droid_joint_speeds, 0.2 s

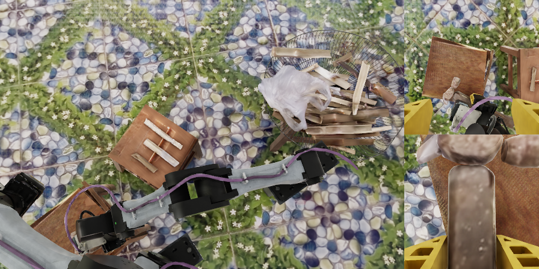R joints 72 161 116 -16 -9 -11, 166 348 321, 1 50 -87, 100 -9 -4, 35. L joints 29 90 79 -61 3 8, 301 392 616, 28 10 -96, 35 -94 1, 64. Camera 25 86 1348, 24 -16 -96, -55 -83 0

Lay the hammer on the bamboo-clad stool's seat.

[0.14, 0.75, 1.09, -0.25, 0.11, -0.01, 1.00, 0.00, 0.00, 0.00, 0.00, 0.00, 0.00, 0.31]
